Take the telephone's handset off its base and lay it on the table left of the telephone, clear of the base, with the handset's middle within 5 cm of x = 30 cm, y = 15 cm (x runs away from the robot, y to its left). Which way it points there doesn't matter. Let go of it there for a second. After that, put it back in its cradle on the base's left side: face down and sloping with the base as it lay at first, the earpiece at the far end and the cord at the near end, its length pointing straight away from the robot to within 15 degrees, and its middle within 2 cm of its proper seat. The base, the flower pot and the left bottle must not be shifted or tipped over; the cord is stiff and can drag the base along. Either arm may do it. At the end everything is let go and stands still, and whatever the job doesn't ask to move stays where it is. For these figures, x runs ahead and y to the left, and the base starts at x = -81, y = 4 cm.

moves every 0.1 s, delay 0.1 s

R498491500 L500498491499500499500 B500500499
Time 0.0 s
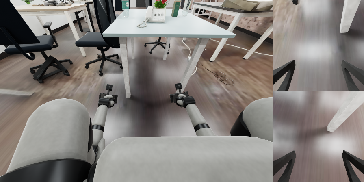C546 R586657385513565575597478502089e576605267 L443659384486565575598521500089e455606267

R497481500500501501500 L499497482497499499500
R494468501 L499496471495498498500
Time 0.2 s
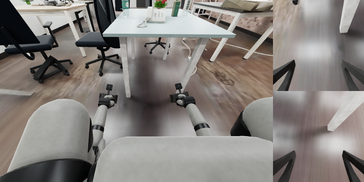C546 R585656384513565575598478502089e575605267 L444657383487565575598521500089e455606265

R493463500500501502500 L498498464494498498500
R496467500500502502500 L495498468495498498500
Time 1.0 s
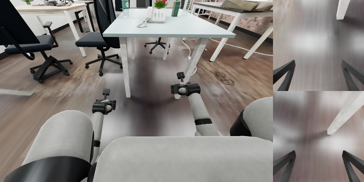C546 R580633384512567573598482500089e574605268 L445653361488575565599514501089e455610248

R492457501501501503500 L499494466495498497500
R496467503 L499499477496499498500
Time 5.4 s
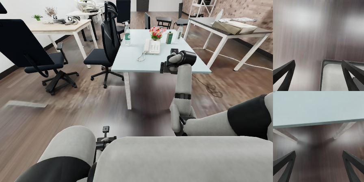C546 R555598389510573567599500486089e547594290 L446709312496591542600501509089e459611227

R491475507 L503504498
R494481505 L502503500
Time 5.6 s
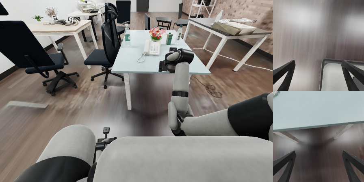C546 R553596391509573568599501486089e545593292 L446711312496591541600500509089e460611228

R496486503499501499500 L500504500
R497488503 L500504500
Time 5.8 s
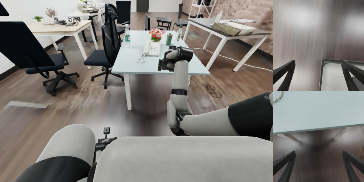C546 R553595392510573568599501485089e544591293 L446712312496591542600500509089e460611229

R497488502
R498488502500501500500
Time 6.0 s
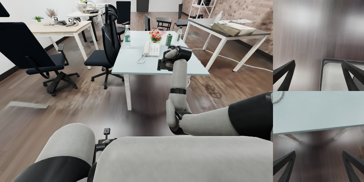C546 R552594392510573567599501485089e543591293 L446714312496591542600500509089e460612231

R498491502 Le500497503
R497491502
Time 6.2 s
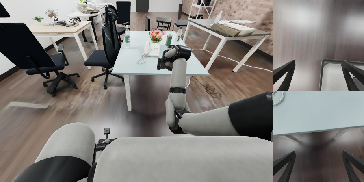C546 R551593393510573567599501485089e543590294 L446715312496591542600500508089e460612231

R499493501 L500502498
R500496500
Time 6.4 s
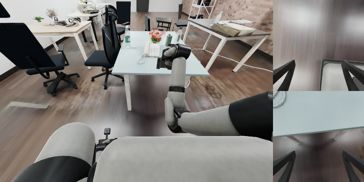C546 R551592393510573567599501484089e542589294 L446715312496591542600500508089e460612232

R501497500
R501497500 L500499502
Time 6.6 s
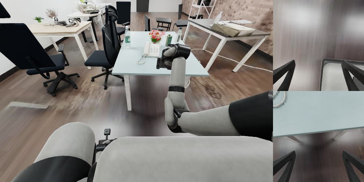C546 R550593393510573567599501485089e542589294 L446716311496591541600500509089e460612232

R501498500
hold
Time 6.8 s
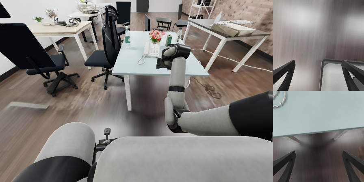C546 R550593393510573567599500485089e542589294 L446716312496591542600500508089e460612232

hold
hold
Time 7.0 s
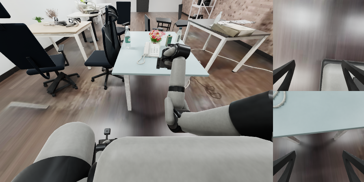C546 R551592393510573567599500484089e542589294 L446716312496591542600500508089e460612232

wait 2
B505501500
B510502500
B515503500
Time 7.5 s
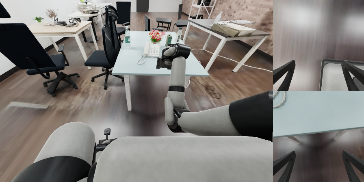C546 R551592393511573567599500484089e542589295 L446716312496591541600500508089e460612233

B518504500
B519504500
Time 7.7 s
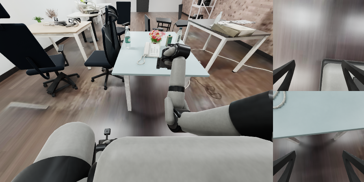C546 R551592393511573567599500484089e542589294 L446716312496591541600500508089e460612232

B519504500
B519504500
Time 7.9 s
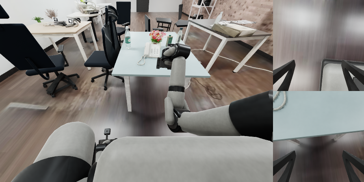C546 R551592393511573567599500484089e542589294 L446716312496591542600500508089e460612233

B519504500
B519504500
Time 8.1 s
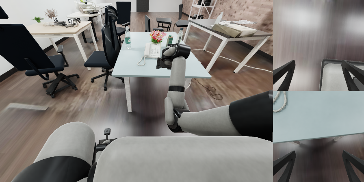C546 R551592393511573567599500484089e542589294 L446716312496591542600500508089e460612233

B519504500
B519504500
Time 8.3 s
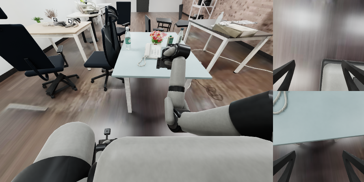C546 R551592393511573567599500484089e542589294 L446716312496591542600500508089e460612233

B519505500
B520505500
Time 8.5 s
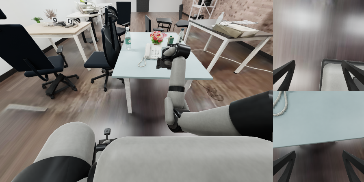C546 R551592393511573567599500484089e542589294 L446716312496591542600500508089e460612233

B520505500
B520504500
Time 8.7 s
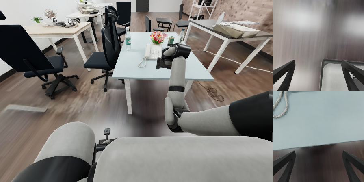C546 R551592393511573567599500484089e542589294 L446716312496591542600500508089e460612233

B519504500
B519504500
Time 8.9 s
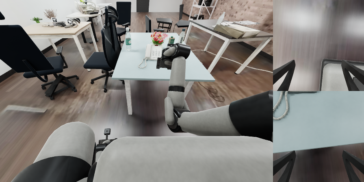C546 R551592393511573567599500484089e542589294 L446716312496591542600500508089e460612232

B519504500
B519504500
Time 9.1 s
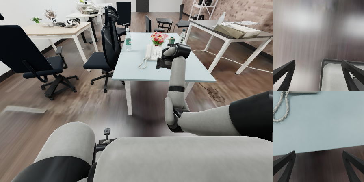C546 R551592393511573567599500484089e542589294 L446716312496591542600500508089e460612233

B519504500
B519505500
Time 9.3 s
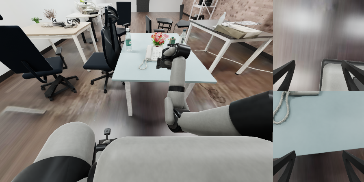C546 R551592393511573567599500484089e542589294 L446716312496591542600500508089e460612233

B519505500
B519505500
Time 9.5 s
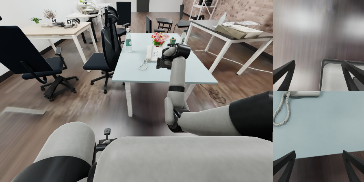C546 R551592393511573567599500484089e542589294 L446716312496591542600500508089e460612233

B519504500
B520504500
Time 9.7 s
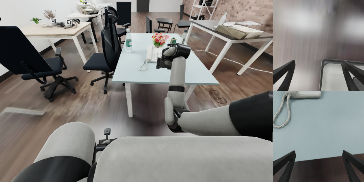C546 R551592393511573567599500484089e542589294 L446716312496591542600500508089e460612233

B520504500
B520504500
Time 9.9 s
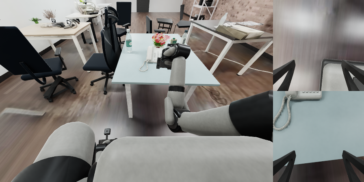C546 R551592393511573567599500484089e542589294 L446716312496591542600500508089e460612233

B519504500
B519504500
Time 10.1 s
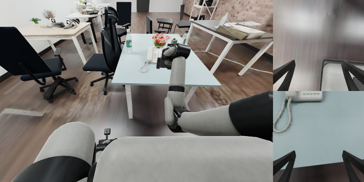C546 R551592393511573567599500484089e542589294 L446716312496591542600500508089e460612232

B519505500
B519505500
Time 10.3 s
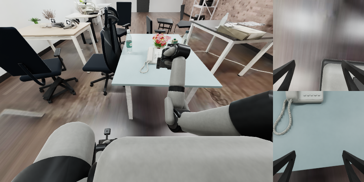C546 R551592393511573567599500484089e542589294 L446716312496591542600500508089e460612233

B519505500
B519504500
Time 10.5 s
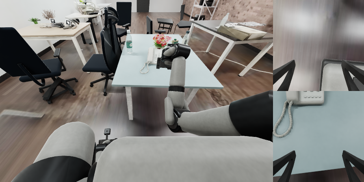C546 R551592393511573567599500484089e542589294 L446716312496591542600500508089e460612233

B519504500
B519504500
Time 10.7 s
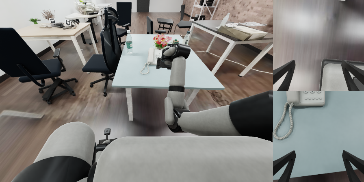C546 R551592393511573567599500484089e542589294 L446716312496591542600500508089e460612233

B519504500
B519504500
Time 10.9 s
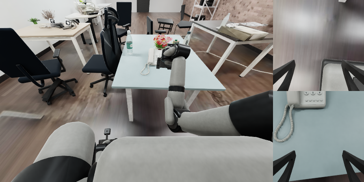C546 R551592393511573567599500484089e542589294 L446716312496591542600500508089e460612233

B519504500
B520504500
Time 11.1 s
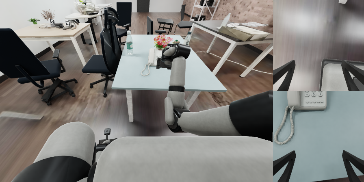C546 R551592393511573567599500484089e542589294 L446716312496591542600500508089e460612233

B520505500
B520505500
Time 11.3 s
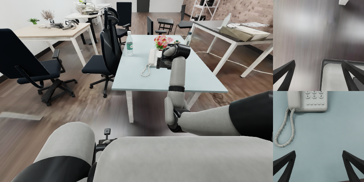C546 R551592393511573567599500484089e542589294 L446716312496591542600500508089e460612233

B519505500
B519504500
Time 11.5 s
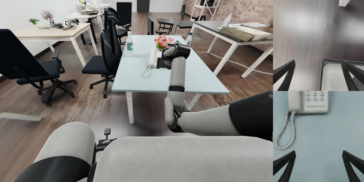C546 R551592393511573567599500484089e542589294 L446716312496591542600500508089e460612232

B519504500
B519504500
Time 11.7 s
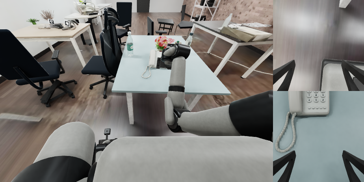C546 R551592393511573567599500484089e542589294 L446716312496591542600500508089e460612233

B519504500
B519504500
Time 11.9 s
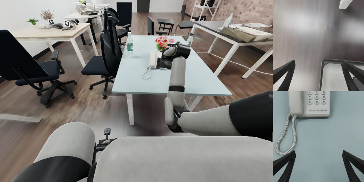C546 R551592393511573567599500484089e542589294 L446716312496591542600500508089e460612233

B519504500
B519505500
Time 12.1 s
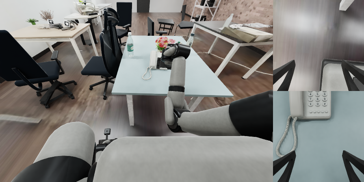C546 R551592393511573567599500484089e542589294 L446716312496591542600500508089e460612233

B519505500
B519505500
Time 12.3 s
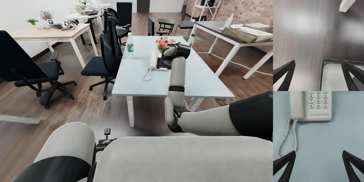C546 R551592393511573567599500484089e542589294 L446716312496591542600500508089e460612233

B520504500
B520504500
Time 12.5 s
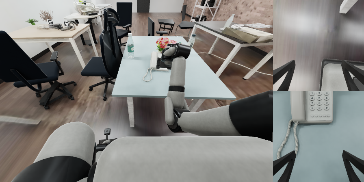C546 R551592393511573567599500484089e542589294 L446716312496591542600500508089e461612233

B520504500
B519504500
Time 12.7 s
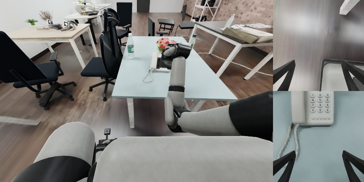C546 R551592393511573567599500484089e542589294 L446716312496591542600500508089e460612233

B519504500
B519504500
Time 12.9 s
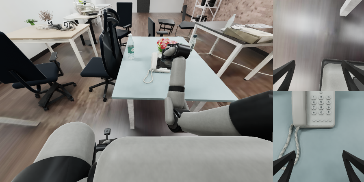C546 R551592393511573567599500484089e542589294 L446716312496591542600500508089e460612233

B519505500
B519505500
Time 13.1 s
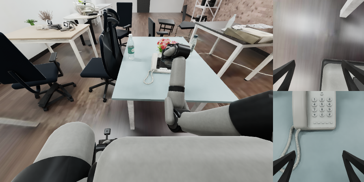C546 R551592393511573567599500484089e542589294 L446716312496591542600500508089e460612233

B519505500
B519504500
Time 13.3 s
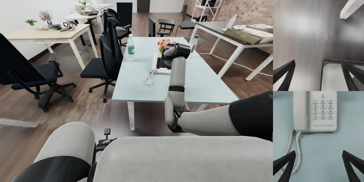C546 R551592393511573567599500484089e542589294 L446716312496591542600500508089e460612233

B519504500
B519504500
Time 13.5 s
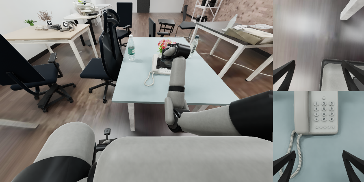C546 R551592393511573567599500484089e542589294 L446716312496591542600500508089e460612233

B519504500
B520504500
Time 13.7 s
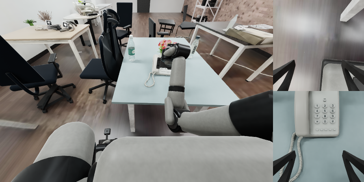C546 R551592393511573567599500484089e542589294 L446716312496591542600500508089e460612233

B520504500
B520504500
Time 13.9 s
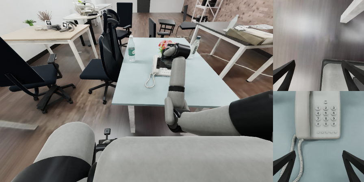C546 R551592393511573567599500484089e542589294 L446716312496591542600500508089e460612233

B519505500
B519505500
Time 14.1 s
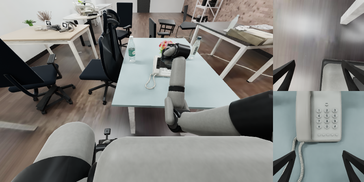C546 R551592393511573567599500484089e542589294 L446716312496591542600500508089e460612232

B519505500
B519504500
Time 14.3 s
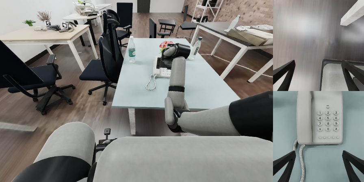C546 R551592393511573567599500484089e542589294 L446716312496591542600500508089e460612233

B519504500
B519504500
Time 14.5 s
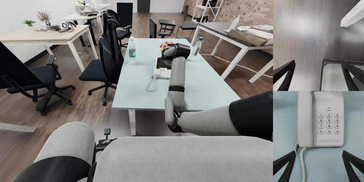C546 R551592393511573567599500484089e542589294 L446716312496591542600500508089e460612233

B519504500
B519504500
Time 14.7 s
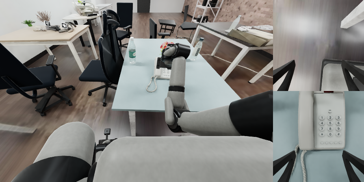C546 R551592393511573567599500484089e542589294 L446716312496591542600500508089e460612233

B519504500
B519505500
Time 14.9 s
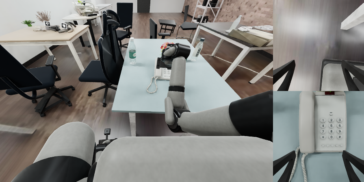C546 R551592393511573567599500484089e542589294 L446716312496591542600500508089e460612233

B519505500
B520505500
